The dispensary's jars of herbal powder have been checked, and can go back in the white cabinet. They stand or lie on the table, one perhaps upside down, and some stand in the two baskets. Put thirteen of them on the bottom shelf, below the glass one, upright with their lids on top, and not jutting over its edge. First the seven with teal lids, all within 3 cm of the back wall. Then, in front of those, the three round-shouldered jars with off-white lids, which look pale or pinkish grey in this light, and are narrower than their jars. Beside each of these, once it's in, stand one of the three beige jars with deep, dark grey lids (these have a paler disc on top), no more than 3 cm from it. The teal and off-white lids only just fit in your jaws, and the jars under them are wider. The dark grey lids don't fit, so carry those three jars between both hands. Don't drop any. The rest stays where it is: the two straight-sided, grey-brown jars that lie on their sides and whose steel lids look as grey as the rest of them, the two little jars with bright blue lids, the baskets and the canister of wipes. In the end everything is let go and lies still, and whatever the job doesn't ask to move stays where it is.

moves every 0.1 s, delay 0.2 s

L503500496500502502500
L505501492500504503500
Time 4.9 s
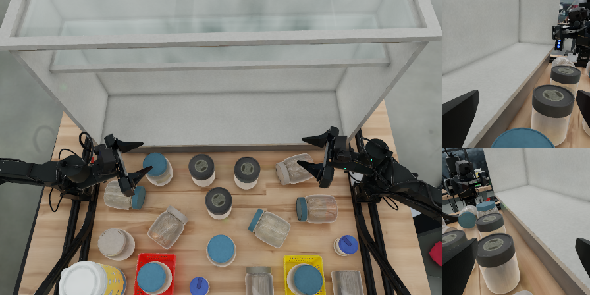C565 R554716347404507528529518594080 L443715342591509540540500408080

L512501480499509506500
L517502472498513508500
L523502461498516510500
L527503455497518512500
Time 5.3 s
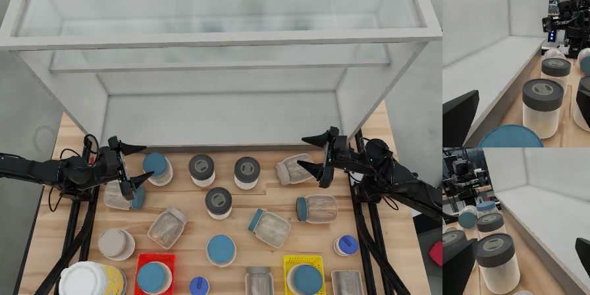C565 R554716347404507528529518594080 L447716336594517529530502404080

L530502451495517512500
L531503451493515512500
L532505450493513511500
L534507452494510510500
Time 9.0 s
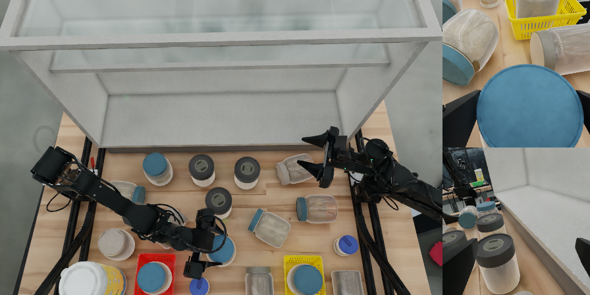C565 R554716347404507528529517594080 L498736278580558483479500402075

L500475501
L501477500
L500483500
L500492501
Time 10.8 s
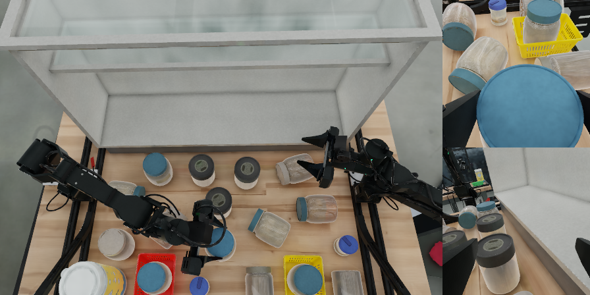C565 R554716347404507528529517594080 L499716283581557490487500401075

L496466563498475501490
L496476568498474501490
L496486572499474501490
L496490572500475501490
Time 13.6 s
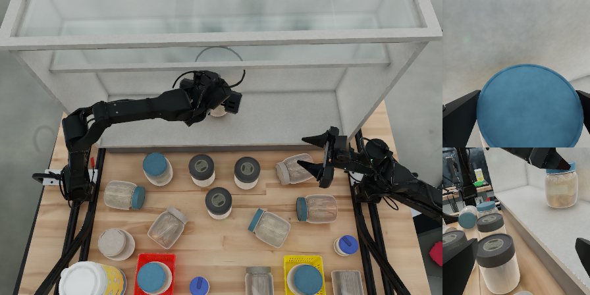C565 R554716347404507528529517594080 L495710399528558577594500466075

R493499471504484496500 L498499496500500500505
R492500459505477494500 L497497491
R492502447506469492500 L492493479499502501500
R494505442507466490500 L487490470498504502500
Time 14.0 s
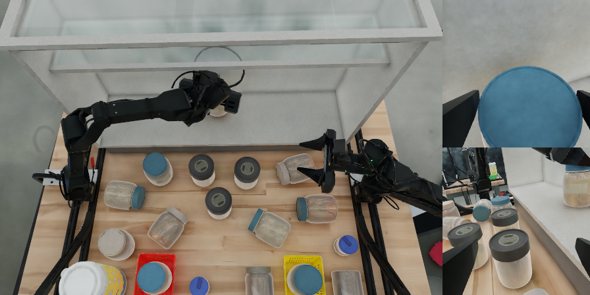C565 R552715337401511510511512599080 L495709397528557577594499467079

R497506441507465490500 L475489458497512505500
R499506442507465490500 L467488452496518506500
R502506442506465491500 L462490450496522506500
R505507440506465493500 L460492450496524506500
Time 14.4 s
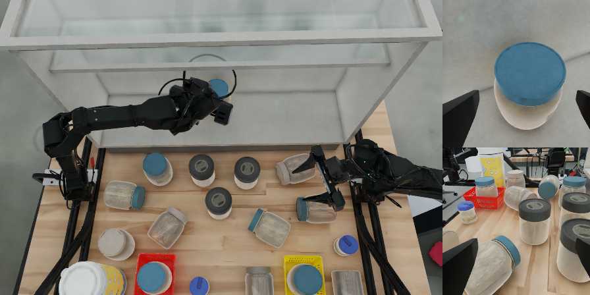C565 R550718314410526465465505594080 L486704382536562570588502453079

R507510442507466495500 L458493452498525504500
R509512444507466497500 L456495454499525503500
R511515445507466498500 L455496455500525500500
R511518446508466499500 L455497455501526499500
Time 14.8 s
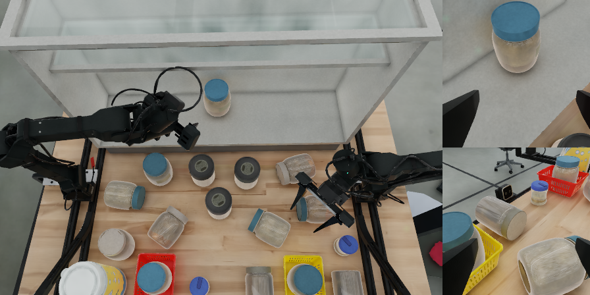C565 R552721291439537430426502567080 L469700362553567553568504427079

R510518452507471499500 L455498454501527498500
R508517457506475500500 L455498454500527497500
R505513470504484499500 L459499458499524497500
R502509481503491500500 L462500463499522498500
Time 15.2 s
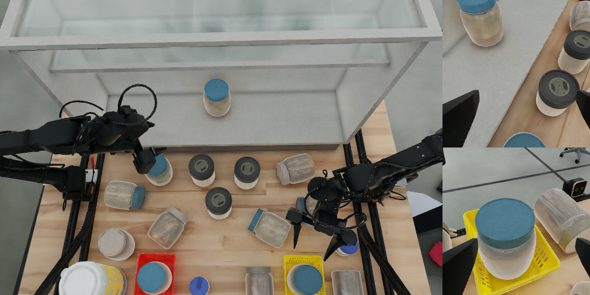C565 R556729271472546416405500531080 L450698344570565530537502407079

R500504492501496500500 L474500475500516499500
R500502497 L483501484500510500500
L493500493500504501500
L498501498
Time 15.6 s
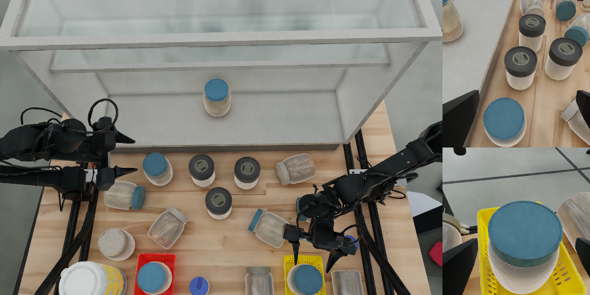C565 R556731266480548415403499523080 L438697333578561512515500401079

hold
hold
hold
R499505496
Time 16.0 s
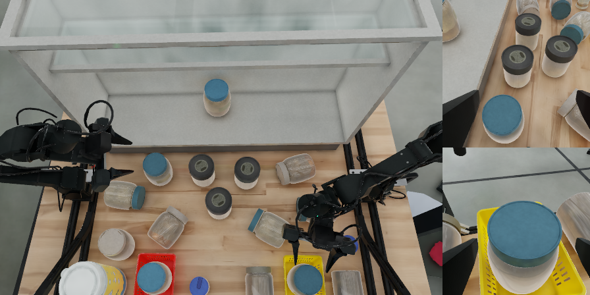C565 R556731266480548415403499523080 L438697333578562512515500401079

R498511491
R497511486501500500500
R496510483
R497507485
R496506487
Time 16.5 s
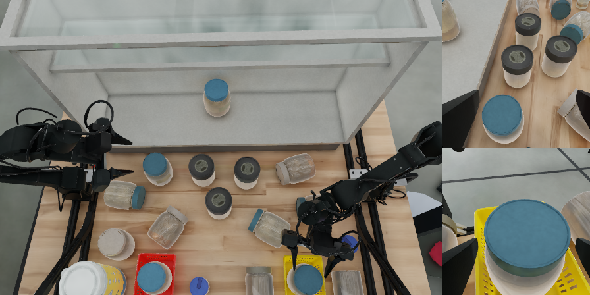C565 R555736261480549415402499522080 L438697333577562511515500401079

R497503491
R498502493
R499501496
hold
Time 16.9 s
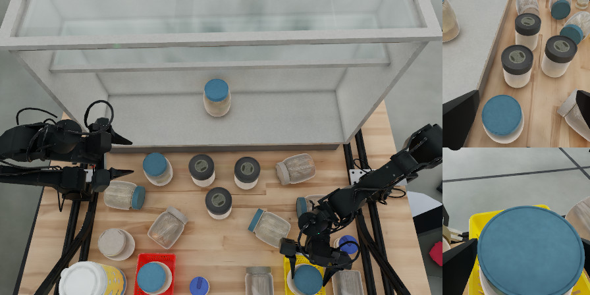C565 R554737257480549415403499522080 L438697333577562511514500401079

R499500500500500500460
R500500500500500500460
R500498500500500500460
R500496500500500499460
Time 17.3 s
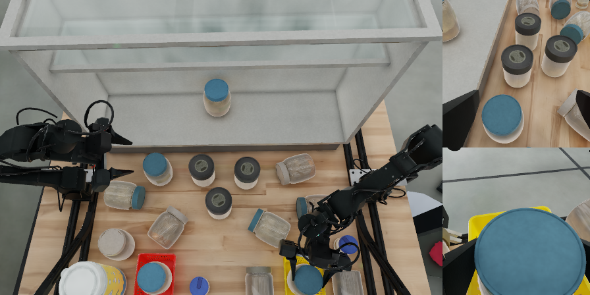C565 R554737257481549415402499522075 L438697333577562511515500401079

R500489500500500500460
R500483500
R500471500
R500460500
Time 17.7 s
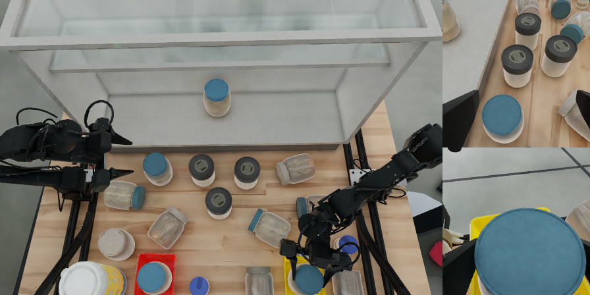C565 R555734257481550416403500522075 L438697333577562511515500401079

R500464500
R501475500
R500487500
R500494500
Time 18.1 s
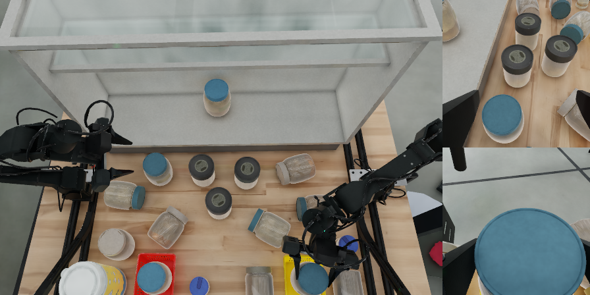C565 R555722257481550416403500522075 L438697333577562511515500401079

R500498500
R500498499
hold
R498496506500502500490
R495493512500505500490
R489486526500511500490
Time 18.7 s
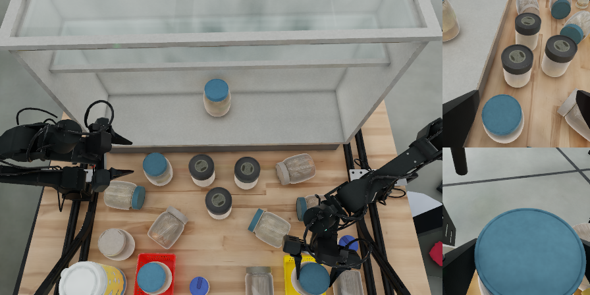C565 R554720258480550416403500523075 L438697333577562511515500401079

R485481538500517500490
R481479551500524501490
R479480557500528501490
R478484561500531501490
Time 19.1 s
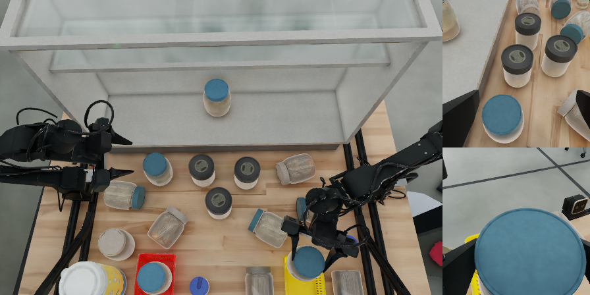C565 R549714272462550422410499544075 L438697333577562511515500401079

R478488562500532502490
R479491562500532501490
R480491563500532501490
R481490564501532500490
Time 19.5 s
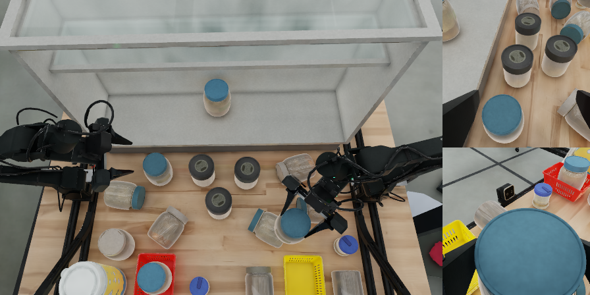C565 R541709297432549446437497578075 L438697333577562511515500401079

R481489564501531500490
R481490566501530500490
R481491567501530500490
R481493567500529500490
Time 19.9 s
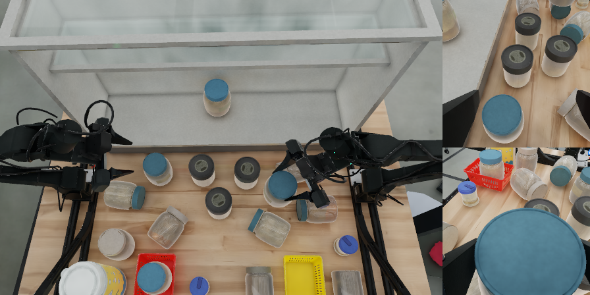C565 R534705323416550481476496597075 L438697333577562511515500401079

R482495567500529501490
R483497567500530501490
R484499567500530502490
R485502567499530502490
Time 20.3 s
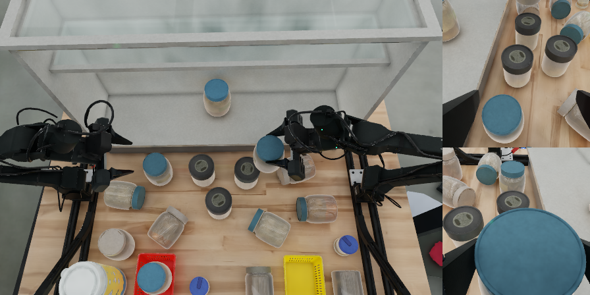C565 R527704350415550516516495599075 L438697333577562511515500401079

R485503568499529502490
R485504566499529502490
R486506566498529502490
R487507560498527502490
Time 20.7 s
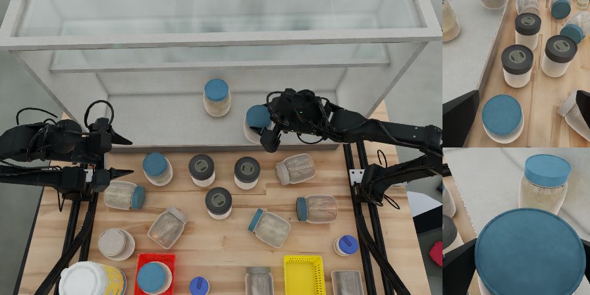C565 R521706376428549549554496584075 L438697333577562511515500401079

R488508554499524502490
R491508537499516502490
R494508524500510501490
R497507510500504501490
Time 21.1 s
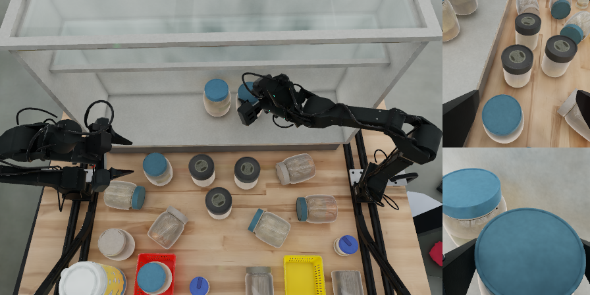C565 R517709397446549569579499562075 L438697333577562511515500401079

R498506503
R500503501
hold
hold
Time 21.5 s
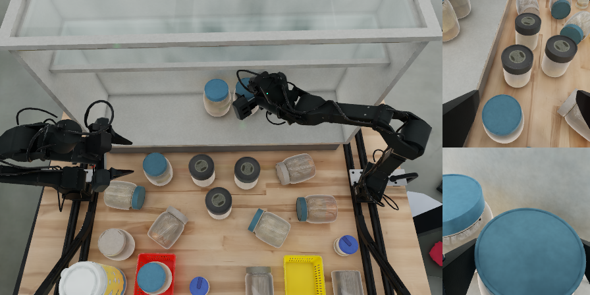C565 R516711400448548571580500560075 L438697333577562511515500401079

hold
R500502499
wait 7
R500501500500500500514 L502502496500504500500
R501499501500500500505 L504504491500508500500
R502497497 L508508480500517501500
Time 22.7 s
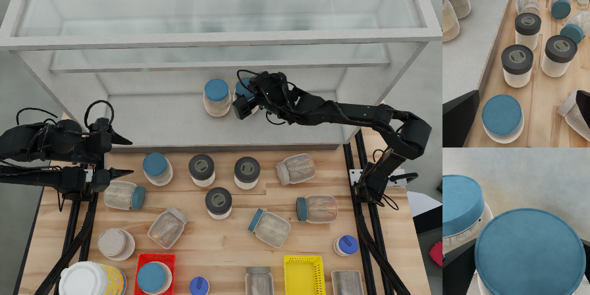C565 R516711400448548571580500559077 L438697332578562509512500401079

R505496493 L512511472500524502500
R512491484500499500500 L515515464499532504500
R518488475500497500500 L515517461499536506500
R526486461499491497500 L514518459498538506500
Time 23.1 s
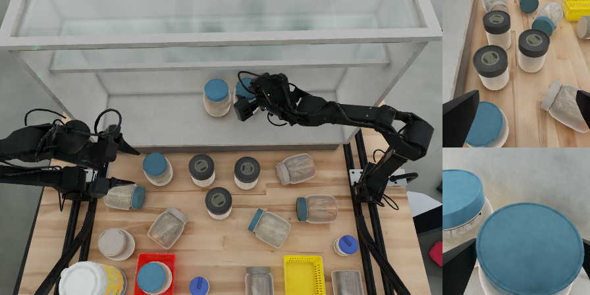C565 R519711397448549570580499560079 L442701322575565486483499402079

R531486451498485494500 L514517460498538505500
R534488444498481493500 L513517461497538502500
R534489442499480493500 L512516461497539500500
R535490441499480494500 L510517460496538498500
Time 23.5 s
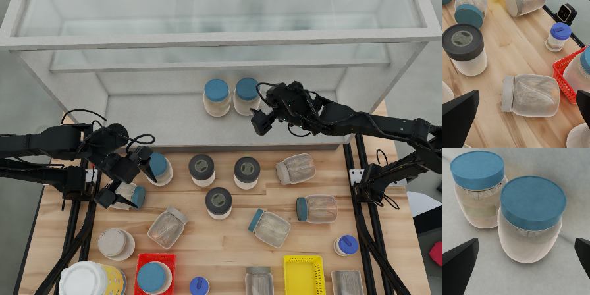C565 R530706378440555558568497573079 L447710307551569449436491424079

R537492442499481496500 L508518460496538497500
R537493442498480498500 L505519460494537496500
R538492442497479500500 L505520460493536495500
R535492449496480500500 L503523458492535494500
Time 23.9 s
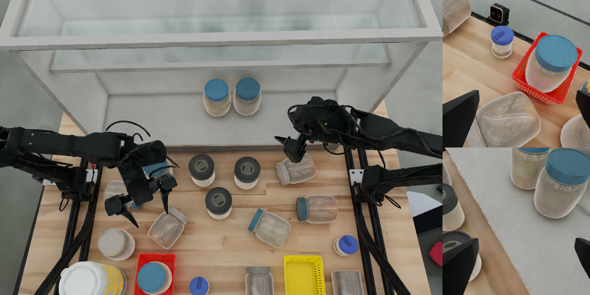C565 R546702352429560536542495591079 L450718289515562423404490474079

R532493455496481500500 L501525457492534494500
R522495470498487500500 L499525461492529494500
R514495481499492500500 L498523465493525495500
R506497492 L498517475495516497500
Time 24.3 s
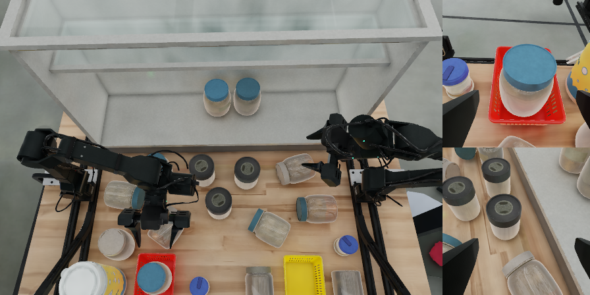C565 R556700336423562516521500598079 L450726275486554417401496515079

R502497497 L499511483497509497500
R500498500 L500505493499503499500
R500497500 L500502498
R500498501
